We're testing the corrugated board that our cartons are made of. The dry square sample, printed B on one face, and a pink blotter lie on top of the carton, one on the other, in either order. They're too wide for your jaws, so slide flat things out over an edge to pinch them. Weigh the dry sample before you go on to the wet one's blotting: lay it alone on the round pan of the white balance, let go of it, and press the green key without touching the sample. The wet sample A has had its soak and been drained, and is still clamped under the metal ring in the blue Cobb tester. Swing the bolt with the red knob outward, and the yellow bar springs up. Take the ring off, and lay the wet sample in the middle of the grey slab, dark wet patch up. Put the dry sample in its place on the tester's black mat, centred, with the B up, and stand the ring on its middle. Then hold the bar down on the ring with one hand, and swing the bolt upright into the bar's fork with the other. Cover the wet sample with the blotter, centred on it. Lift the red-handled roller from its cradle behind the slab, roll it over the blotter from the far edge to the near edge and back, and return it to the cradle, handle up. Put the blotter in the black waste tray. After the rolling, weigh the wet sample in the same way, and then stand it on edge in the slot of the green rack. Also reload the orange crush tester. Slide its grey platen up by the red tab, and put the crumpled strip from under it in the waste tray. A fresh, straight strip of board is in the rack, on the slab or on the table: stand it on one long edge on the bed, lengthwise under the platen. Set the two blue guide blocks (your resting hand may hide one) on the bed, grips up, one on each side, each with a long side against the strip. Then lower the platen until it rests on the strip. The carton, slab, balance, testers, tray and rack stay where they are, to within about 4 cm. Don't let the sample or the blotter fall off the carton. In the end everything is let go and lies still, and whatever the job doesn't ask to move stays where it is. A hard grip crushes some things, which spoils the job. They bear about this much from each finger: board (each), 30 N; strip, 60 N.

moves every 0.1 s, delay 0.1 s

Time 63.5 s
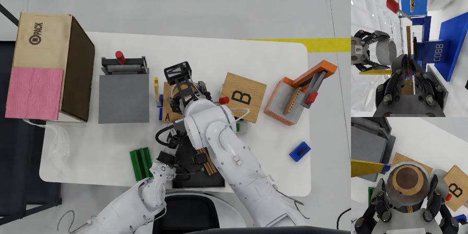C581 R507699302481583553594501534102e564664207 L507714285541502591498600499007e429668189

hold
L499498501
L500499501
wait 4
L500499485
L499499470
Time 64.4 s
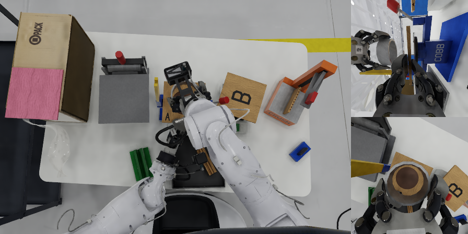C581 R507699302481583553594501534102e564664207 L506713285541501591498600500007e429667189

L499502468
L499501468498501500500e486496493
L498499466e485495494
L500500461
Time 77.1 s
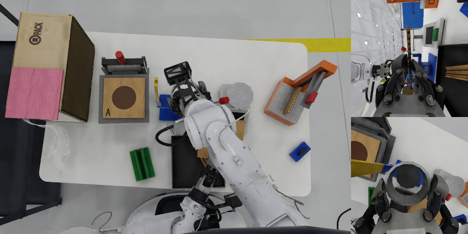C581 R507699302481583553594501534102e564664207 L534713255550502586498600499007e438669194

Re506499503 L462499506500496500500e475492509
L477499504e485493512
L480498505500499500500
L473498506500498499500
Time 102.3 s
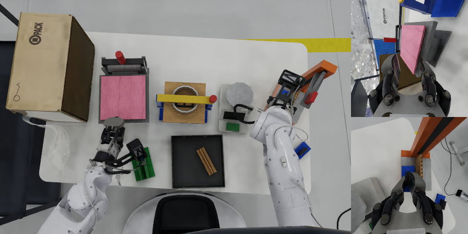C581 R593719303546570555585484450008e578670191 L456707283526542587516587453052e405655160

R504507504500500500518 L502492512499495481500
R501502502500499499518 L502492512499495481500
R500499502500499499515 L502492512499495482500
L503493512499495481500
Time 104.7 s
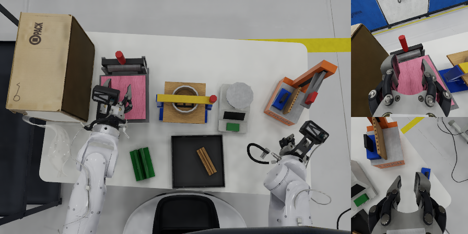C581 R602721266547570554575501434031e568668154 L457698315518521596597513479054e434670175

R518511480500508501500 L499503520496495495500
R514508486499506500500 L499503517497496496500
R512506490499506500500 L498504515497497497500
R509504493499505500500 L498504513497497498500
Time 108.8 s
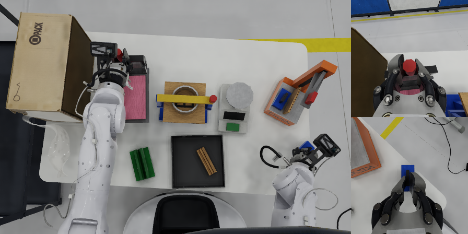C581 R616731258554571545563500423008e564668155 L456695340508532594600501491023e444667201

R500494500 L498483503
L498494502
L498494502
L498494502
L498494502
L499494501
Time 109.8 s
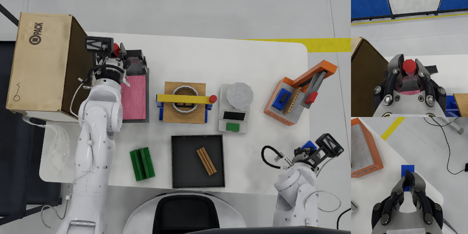C581 R616728258554571545563500423008e565668154 L455689341508530595600501491023e443667201

hold
R503491511500496504492
R506481522500491509492
R510479522502493506492
R498480521504492503492 L501500490498500500490
R481483521504489504492 L501501480496500501490
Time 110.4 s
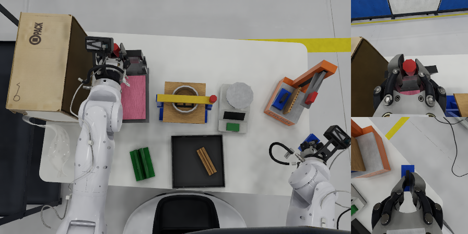C581 R616723264543575550570506429008e571669156 L455689340508530595600501491023e443667200

R480481521504489504492 L501501478496500501490
R479485522505489503492 L501501480497500501490
R476487525506488502492 L502501481497500501490
R476490525505489502492 L502502482
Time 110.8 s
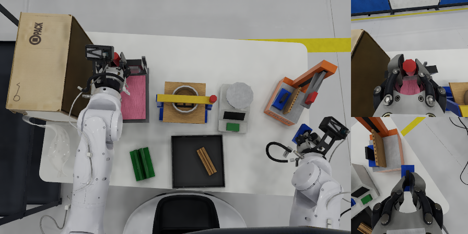C581 R608718272531574560580514442008e574669157 L455690333508535593600501491023e442669195

R492495529504493501492 L502504487498501500490
R505502534502497500492 L501508490
R508502526 L500507494
R511502527 L500508497
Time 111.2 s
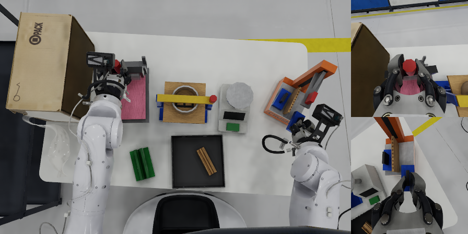C581 R604717282525572565585517449008e576670164 L456692328508537592600501491023e441670191

R516506530 L501509498
R514504524 L501510498
R509502517 L501506485
R507505515 L501504472
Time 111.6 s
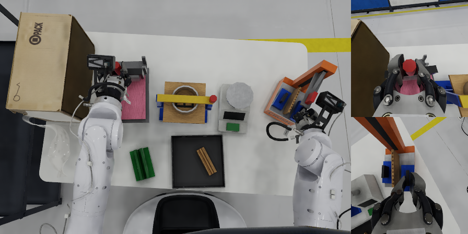C581 R609719291525572565585516449008e578671172 L456693328508537593600501491023e441670190

R506508513 L500504464
R505510511 L499504463
R502507506501499501518 L499504463
R501502503501499501518 L499504463
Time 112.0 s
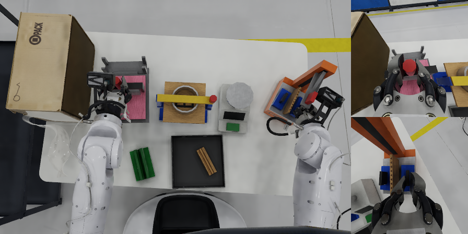C581 R610722295524572565585517450009e579671177 L456693314509536593600501490023e440672177

R501500501500500500515 L499504462
L499504462
L499504465
L499504467
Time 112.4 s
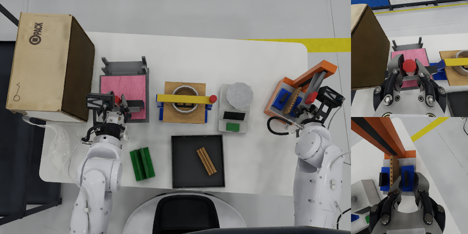C581 R611723296524572566585517450025e579671177 L456693300509536593600501490023e438671164

R494493489 L499504479
R487485478 L499504491
R485485476 L499504498
R483486476503500498500 L499504509
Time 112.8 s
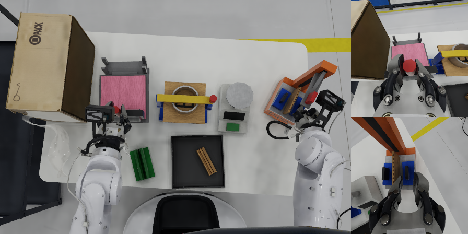C581 R608719291524571566585517450025e578671172 L456693294509537593600501490023e437669158

R481484474505500495500 L499504520
R482489477504500495500 L500503519
R488498490507500492540 L501503523
R492503500511501488540 L502504529
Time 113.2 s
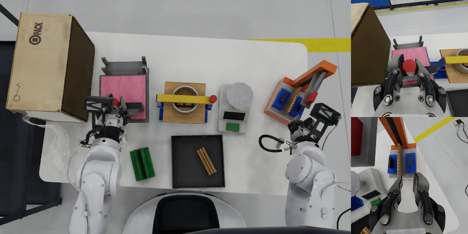C581 R603713284530564571586514451031e574670161 L456693301508537593600501491023e438671164

R490510502511500486540 L502504534
R491512503511500486540 L503504534
R492512505511500486540 L503504534
R492512505511501486533 L503504534
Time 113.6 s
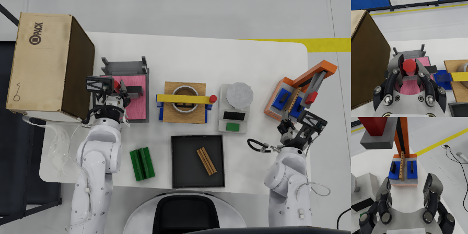C581 R601714286541543580588505452090e569669158 L455693315508536593600501491023e440672177

R492511507512500486517 L503504531
R492510508512500486506 L503504529
R494510508511501486500 L503504517
R494509508511500487500 L503504505
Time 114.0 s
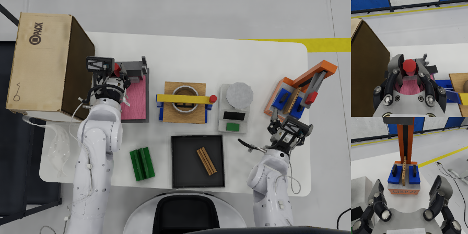C581 R599717289548517586588496452114e566670163 L455693327508537593600501491023e441670189

R500508512508500491500 L503495501
R506507516504501495500 L503487503
R510501521502501498500 L503486513
R512500521 L502490520
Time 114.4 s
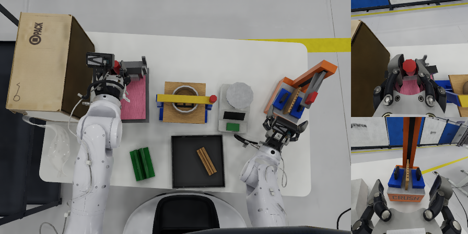C581 R599719293549504587587491451114e565671173 L455691329508538592600501491023e441670192

R511499518 L502497518
R509499514 L502500514
R507499511 L502499513
R506500508 L502499511
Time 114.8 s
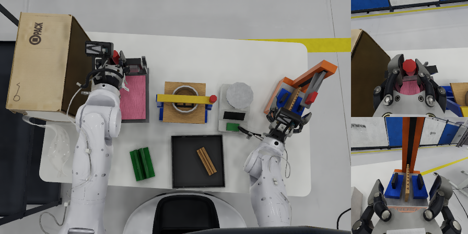C581 R602720300550503587587491451114e567671180 L455690336508538592600501491023e442668198

R505500507 L503499509
R504500507 L503499508
R504499507 L503499508
R504499506 L503499508
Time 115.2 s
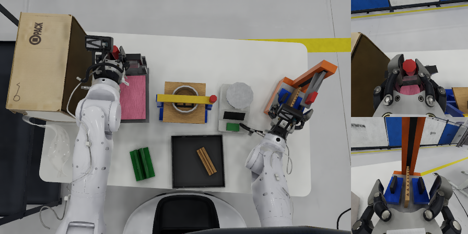C581 R604720303550503587587490451114e568671183 L455690339508538592600501491023e442667201

R504499505 L503499506
R503499502 L503498503
R501499501 L503498501
L503499501
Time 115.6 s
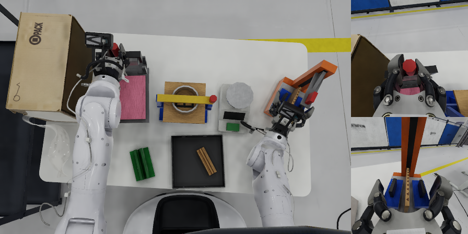C581 R605720304550503587587490451114e569671185 L455690341508538592600501491023e443666203

L503499501
L503498500
L502498500
hold
hold
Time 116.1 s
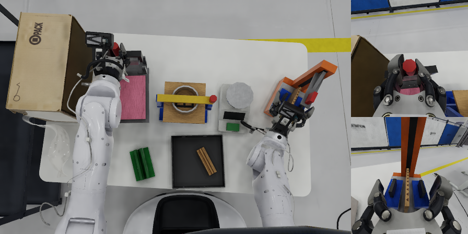C581 R605720304550503587587491451114e569671185 L455690341508537592600501491023e443666203

hold
R500500500500500500460 L501514500
R500500500500500500460 L501528500500500501490
R500500500500500500460 L500536498
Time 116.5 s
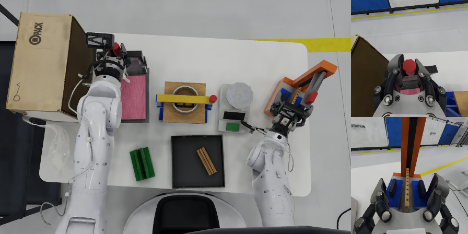C581 R605720304550503587586491451093e569671185 L455692341508537593600501491023e443666203

R500500500500500500471 L499533498
R500500500500500500483 L499525499
R500500500500500500493 L499520500
L500511501
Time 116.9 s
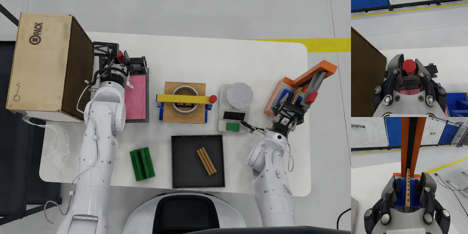C581 R605719304550503587586491451056e569671185 L455704341508537592600502491023e444666204

L499504500
L500502499499500500532
L500502499499500500532
L499503499499500500527
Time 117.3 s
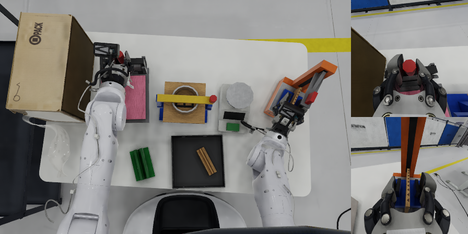C581 R605719304550503587586491451056e569671185 L456704341508537593600502491036e444665204

L499506498499499501508
L499505498
L500503498
L499502499
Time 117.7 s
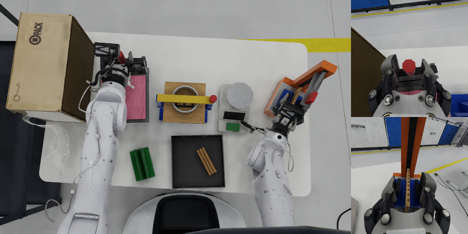C581 R605719304550503587586491451056e569671185 L456705341508537592600502491054e445665204

R500501500500500500524
R500501500500500500524
R500499500500500500516
hold
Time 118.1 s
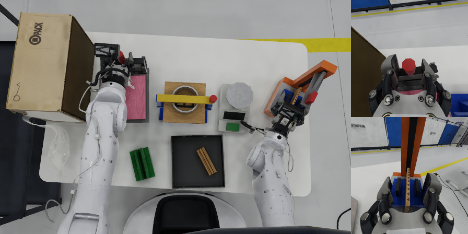C581 R605720304550503587586491451078e569671185 L456705341507538592600502491054e445666204

hold
hold
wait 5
R492499487 L499494487
R485497474 L498489474
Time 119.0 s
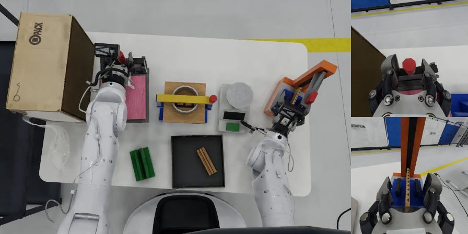C581 R605719303550503587586491451079e568671183 L455705340507538592600502491054e444666203

R486500477 L498491479
R486500477 L495493486496500501500
R485497474 L492495487492499502500
R487499480 L494494491495499502500
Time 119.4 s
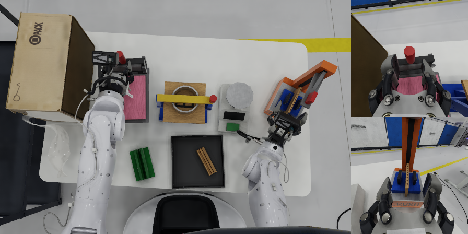C581 R600718294550503587586491451079e566671175 L454703332507542590600503491054e443668196

R495500491 L493499497492499503540
L489505499486498505540
L487503502484498506532
L488504502484498506512
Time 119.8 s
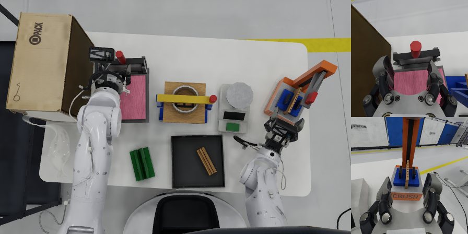C581 R598718291550503587586491451079e564671170 L450704330502556582599507493090e441667199

L487504502484498506500
L489504502485498506500
Re506501500 L493502502490499504500
Re506501500 L495503501492499503500
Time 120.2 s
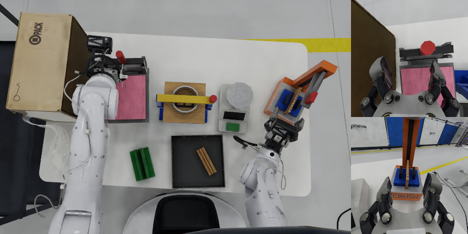C581 R597718291550503587586491450079e564671170 L445706330494573568599513494097e441663209

L495504499491499503500
L495503500490499503500
L496502501492500502500
L496502501493500502500
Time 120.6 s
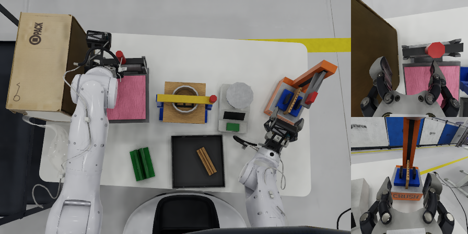C581 R597718291550503587587491451079e565671170 L443708330490580559598517494097e442659215

L495503500492499503500
L497502500493499502500
L500501500497500501500
hold
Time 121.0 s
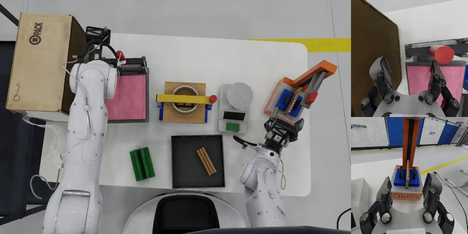C581 R597718291550503587587491451079e566671170 L441709330487585551598519493097e442655220

hold
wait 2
L502505500
L501511500
L501515500
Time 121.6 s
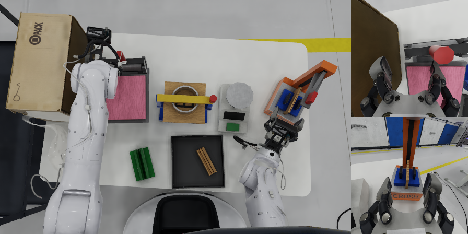C581 R597718291550503587586491451079e566671170 L441710330487585551598519493097e443655220

L500515499
R502488493497497503460 L501513499
R505476485494495505460 L500512500
R506471482495495504468 L500510500500500499500
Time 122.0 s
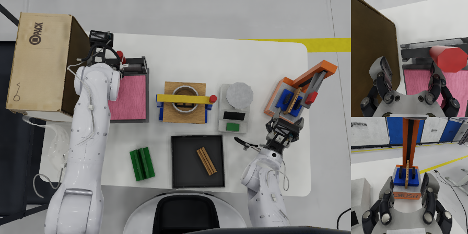C581 R598716289548508588588492453058e567670166 L441715330487585551598519493097e443655220

R504471484494496505487 L500505495
R502468487492496507500 L500501491
R502462488492496507500 L499500489
R502474492495497504500 L498502491
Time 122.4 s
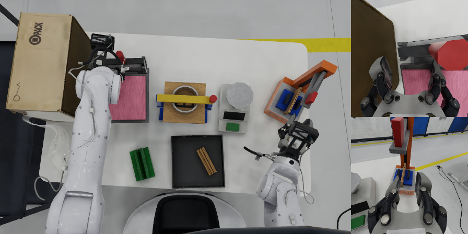C581 R600704284542521588591495458036e573667152 L442717328488585552598518492097e443657218

R500474498494500504500 L498502490
R497471502490503507500 L498502487
R496462506492503507500 L498503487
R493463512493504507500 L498503486
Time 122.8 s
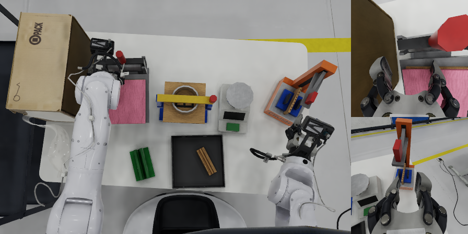C581 R599694282540536584591498458036e575667151 L442716325488585552598518492097e442659214

R492464516492506507500 L498503483
R492469516495505505500 L499503486
R498481520498503504500 L499503486
R504494522497503504500 L498502483
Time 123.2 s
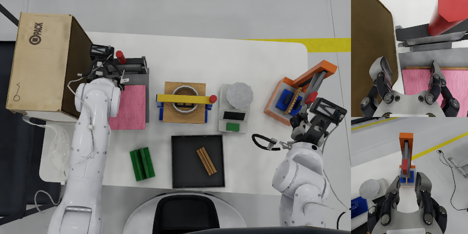C581 R597683287542548577588500452036e574670161 L442717320488585552598518492097e441662210

R510503524498502502500 L498497488
R513508525 L498491496
R509508514500500500464 L498492496
R505502505500501499464 L498496493
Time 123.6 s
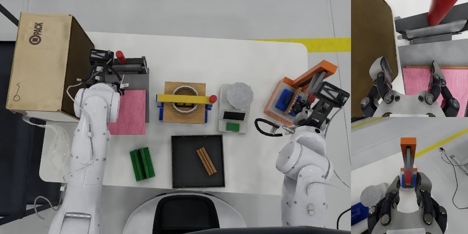C581 R599685295542551575587501450030e574671171 L442715316488585551598518492097e440664206

R501500501500500499476 L499501489
R501500501500500500487e504500501 L499501490
R501500501500500500487 L498489493
R501500501500500500487 L498477496500501501500
